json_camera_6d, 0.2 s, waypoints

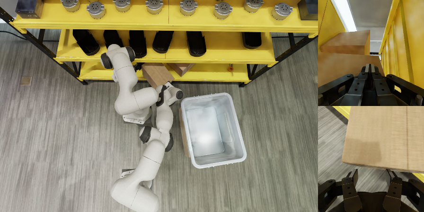R 49 -162 1529, -33 -24 91, 74 -67 9, 50. L -136 -409 1542, 85 -50 13, 1 -25 -97, 2. Camera 1648, 0 -23 -97
{"right": {"position": [0.049, -0.162, 1.529], "rotation": [-0.588, -0.705, -0.397, 0.739, -0.667, 0.091], "gripper": 0.050}, "left": {"position": [-0.136, -0.409, 1.542], "rotation": [-0.520, -0.829, 0.209, 0.006, -0.248, -0.969], "gripper": 0.002}}

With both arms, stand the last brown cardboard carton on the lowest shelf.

{"right": {"position": [0.022, -0.183, 1.521], "rotation": [-0.573, -0.691, -0.440, 0.729, -0.676, 0.112], "gripper": 0.050}, "left": {"position": [-0.139, -0.404, 1.572], "rotation": [-0.526, -0.823, 0.214, 0.045, -0.279, -0.959], "gripper": 0.001}}
